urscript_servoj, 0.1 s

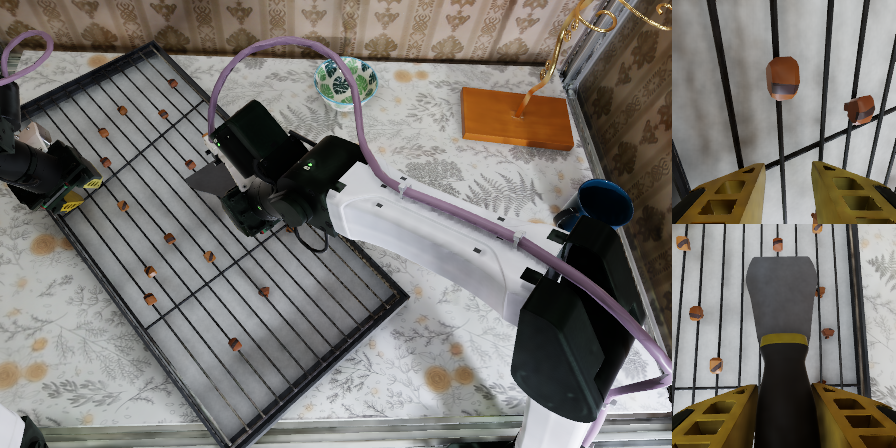R joints 47 111 92 -38 6 6, 339 57 144, 43 33 -84, 65 -76 4, 31. L joints 7 112 77 -40 17 -31, 414 331 49, 29 -24 -93, 59 -72 37, 25. Camera -11 -5 727, 47 -8 -88, -3 -100 7
servoj([0.8230, 1.9443, 1.6015, -0.6556, 0.1080, 0.0986]) # right
rq_move(171) # right
servoj([0.1242, 1.9547, 1.3360, -0.6899, 0.2917, -0.5481]) # left
rq_move(186) # left

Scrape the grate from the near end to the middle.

servoj([0.8664, 1.7944, 1.4737, -0.7267, 0.0913, 0.1494]) # right
rq_move(255) # right
servoj([0.1196, 1.9666, 1.3185, -0.7419, 0.2960, -0.5447]) # left
rq_move(184) # left
